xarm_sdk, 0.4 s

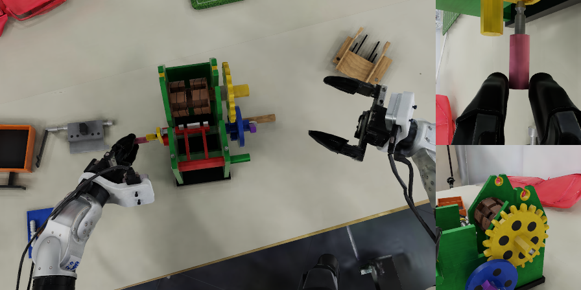R 317 -174 207, 55 83 11, 83 -55 -1, 81. L 381 121 67, 67 -61 -42, -49 7 -87, 10. Camera 149 32 835, 24 -7 -97, -27 -96 0
right.set_servo_cartesian([316.5, -174.5, 207.1, -7.8, -83.7, -115.8])
right.set_gripper_position(837)
left.set_servo_cartesian([381.4, 121.5, 66.6, -115.9, -14.5, -125.0])
left.set_gripper_position(108)

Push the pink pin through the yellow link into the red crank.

right.set_servo_cartesian([316.5, -174.4, 207.1, -7.9, -83.7, -115.6])
right.set_gripper_position(844)
left.set_servo_cartesian([381.2, 113.3, 66.3, -116.0, -14.7, -124.8])
left.set_gripper_position(0)
